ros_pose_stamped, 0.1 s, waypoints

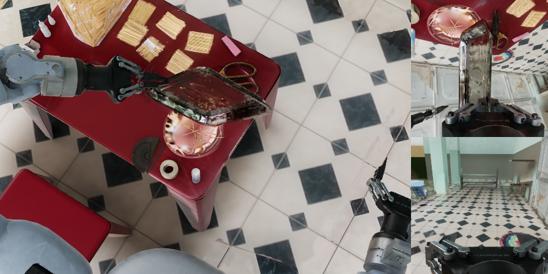R 547 -221 158, 96 11 -24, 12 -99 2, 103. L 420 303 229, 57 -69 -45, 81 55 20, 7. Camera 122 26 1210, 23 14 -96, 52 -85 0
right_pose: {position: {x: 0.5468, y: -0.2209, z: 0.1581}, orientation: {x: -0.785, y: -0.054, z: -0.617, w: 0.030}}
right_gripper: {position: 0.1034}
left_pose: {position: {x: 0.4204, y: 0.3034, z: 0.2290}, orientation: {x: 0.442, y: 0.726, z: -0.169, w: 0.498}}
left_gripper: {position: 0.0065}

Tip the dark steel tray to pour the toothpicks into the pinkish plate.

left_pose: {position: {x: 0.4187, y: 0.3008, z: 0.2287}, orientation: {x: 0.442, y: 0.726, z: -0.173, w: 0.497}}
left_gripper: {position: 0.0000}
